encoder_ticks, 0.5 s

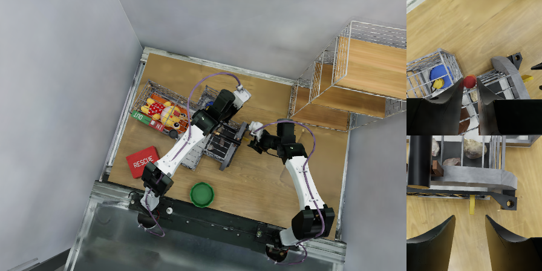R joints 18 110 86 -38 -42 -50, 395 -80 112, 13 75 -65, 98 -18 -1, 45. L joints -27 120 114 -37 7 6, 489 42 185, 59 -44 -67, -59 -81 1, 18. Camera 172 93 1117, 19 4 -98, 23 -97 0
2256,3303,3031,1620,1570,1474,45,1738,3408,3347,1623,2128,2121,18

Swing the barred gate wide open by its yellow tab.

2256,3305,3031,1620,1572,1474,44,1746,3389,3335,1629,2134,2124,0
